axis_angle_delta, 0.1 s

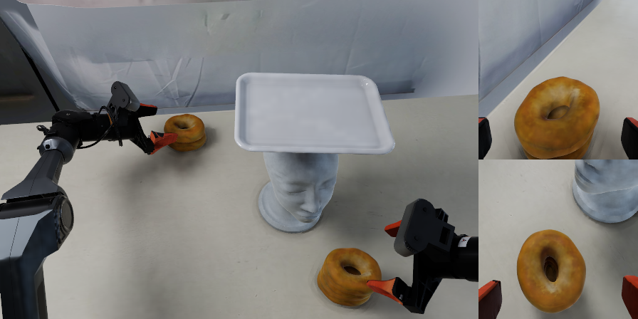R 197 -224 164, 37 46 -81, 83 -55 6, 99. L 591 170 94, 44 -79 -43, -87 -49 0, 99. Camera -17 33 727, 61 -5 -79, -8 -100 0

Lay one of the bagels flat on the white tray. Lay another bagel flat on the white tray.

right position: -0.7 0.4 -1.0; rotation: 0.97 0.21 -0.12 3.0; gripper: 10.0
left position: 0.0 0.0 0.0; gripper: 10.0
